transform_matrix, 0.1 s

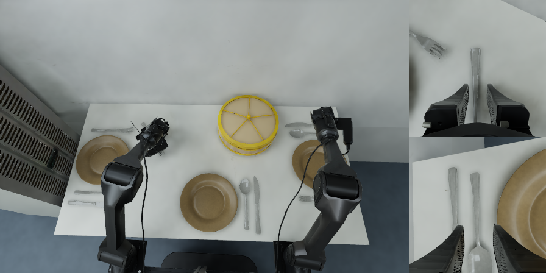R 459 -456 123, 25 -43 -87, -95 5 -30, 25. L 490 266 32, 36 36 -86, 55 -83 -11, 26. Camera 12 -1 990, 43 2 -90, 1 -100 -2
right matrix: -0.171 -0.953 0.249 0.459 -0.901 0.049 -0.430 -0.456 0.398 -0.298 -0.868 0.123; gripper: 0.025
left matrix: 0.753 0.549 0.363 0.490 0.430 -0.828 0.359 0.266 0.498 -0.114 -0.860 0.032; gripper: 0.026

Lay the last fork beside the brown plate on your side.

right matrix: -0.172 -0.953 0.249 0.459 -0.901 0.050 -0.430 -0.456 0.397 -0.298 -0.868 0.123
left matrix: 0.754 0.551 0.357 0.490 0.431 -0.826 0.363 0.269 0.495 -0.119 -0.861 0.015
